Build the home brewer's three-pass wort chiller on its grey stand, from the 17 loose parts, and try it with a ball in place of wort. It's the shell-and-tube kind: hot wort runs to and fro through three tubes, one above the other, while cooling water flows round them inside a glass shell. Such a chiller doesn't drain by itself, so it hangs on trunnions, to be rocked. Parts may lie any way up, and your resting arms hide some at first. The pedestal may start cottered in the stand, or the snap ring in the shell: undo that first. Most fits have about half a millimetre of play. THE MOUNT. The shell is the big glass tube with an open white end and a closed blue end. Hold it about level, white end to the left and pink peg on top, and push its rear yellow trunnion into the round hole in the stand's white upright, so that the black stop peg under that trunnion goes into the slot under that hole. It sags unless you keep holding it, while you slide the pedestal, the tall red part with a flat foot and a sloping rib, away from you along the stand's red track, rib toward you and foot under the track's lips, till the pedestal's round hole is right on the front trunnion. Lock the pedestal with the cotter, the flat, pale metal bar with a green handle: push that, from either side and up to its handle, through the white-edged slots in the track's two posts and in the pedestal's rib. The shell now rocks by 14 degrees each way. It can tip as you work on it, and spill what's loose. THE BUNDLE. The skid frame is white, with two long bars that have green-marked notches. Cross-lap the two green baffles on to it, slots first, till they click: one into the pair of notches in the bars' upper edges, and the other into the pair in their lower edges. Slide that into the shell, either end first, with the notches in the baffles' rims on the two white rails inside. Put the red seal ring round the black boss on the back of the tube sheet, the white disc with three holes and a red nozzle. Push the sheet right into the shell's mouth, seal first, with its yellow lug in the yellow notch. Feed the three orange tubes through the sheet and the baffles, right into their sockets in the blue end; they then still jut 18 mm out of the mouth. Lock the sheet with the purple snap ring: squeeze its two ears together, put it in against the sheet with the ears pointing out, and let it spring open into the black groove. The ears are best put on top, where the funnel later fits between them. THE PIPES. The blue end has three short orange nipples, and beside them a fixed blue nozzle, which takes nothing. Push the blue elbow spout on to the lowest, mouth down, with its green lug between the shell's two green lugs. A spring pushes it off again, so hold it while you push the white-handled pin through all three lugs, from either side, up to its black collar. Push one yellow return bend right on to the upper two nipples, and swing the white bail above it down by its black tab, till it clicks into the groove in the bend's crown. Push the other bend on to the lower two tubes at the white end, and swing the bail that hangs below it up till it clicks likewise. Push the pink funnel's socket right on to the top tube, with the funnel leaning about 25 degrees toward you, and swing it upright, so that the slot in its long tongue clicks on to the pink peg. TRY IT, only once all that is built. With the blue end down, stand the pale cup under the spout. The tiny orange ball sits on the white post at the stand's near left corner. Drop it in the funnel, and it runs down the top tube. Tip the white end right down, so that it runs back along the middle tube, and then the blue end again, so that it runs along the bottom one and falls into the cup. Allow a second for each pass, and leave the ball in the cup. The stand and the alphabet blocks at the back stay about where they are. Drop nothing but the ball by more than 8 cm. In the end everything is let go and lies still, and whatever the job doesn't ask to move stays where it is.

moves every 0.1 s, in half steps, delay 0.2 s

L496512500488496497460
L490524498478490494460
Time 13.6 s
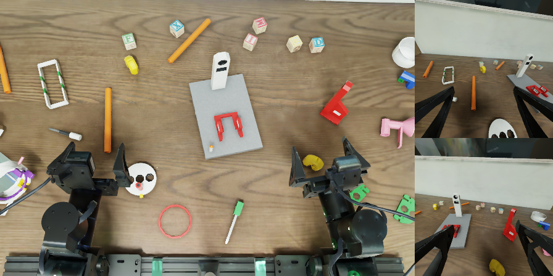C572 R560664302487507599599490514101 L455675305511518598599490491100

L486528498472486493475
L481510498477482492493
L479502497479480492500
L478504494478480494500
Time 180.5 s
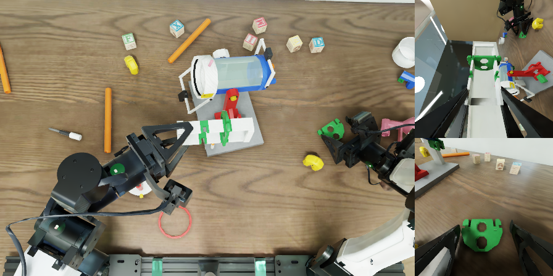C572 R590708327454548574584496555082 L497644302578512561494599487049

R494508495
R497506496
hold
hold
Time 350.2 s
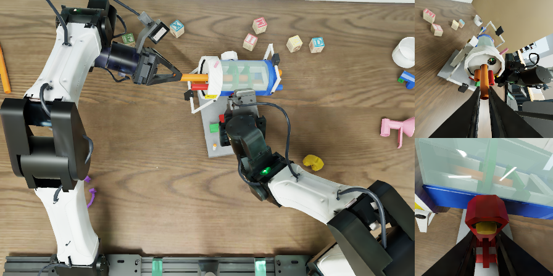C572 R520688334490550586599496514027 L493669336590541488523429434015

L500498496
L500500496
hold
hold
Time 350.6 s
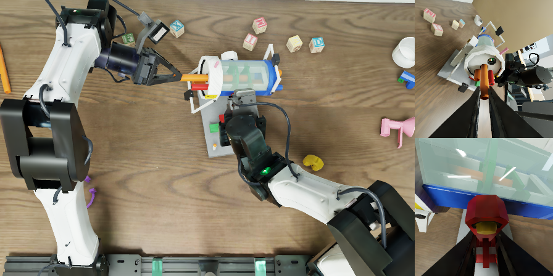C572 R520688334490550586599496514027 L493669336590541488524429434015

hold
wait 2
L511502501
L518504504
L527506504
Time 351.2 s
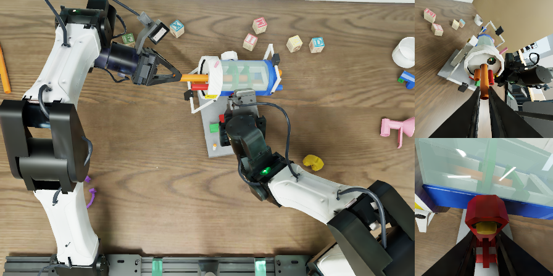C572 R520688334490550586599496514027 L493669336590542488524429434015

L529508505
L530508503
L529508505494498499490
L525506503494498499490
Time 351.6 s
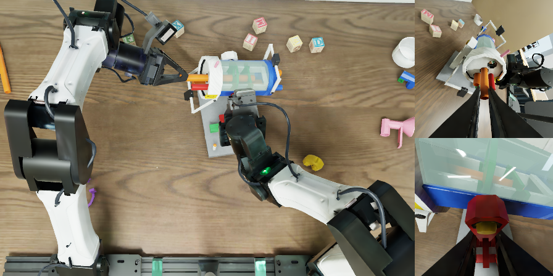C572 R520688334490550586599496514027 L497670337590543488524431432015

L521504503494498499490
L516504503495498497490
L514504502
L510502502
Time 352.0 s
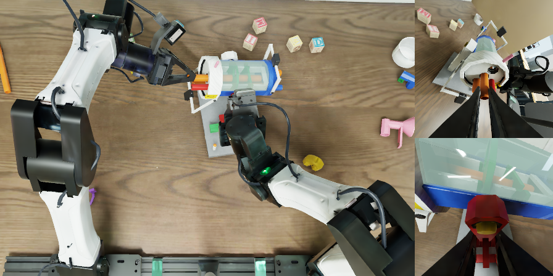C572 R520688334490550586599496514027 L501671337589543488525430433015

L505502503
L504500502
hold
L504502502
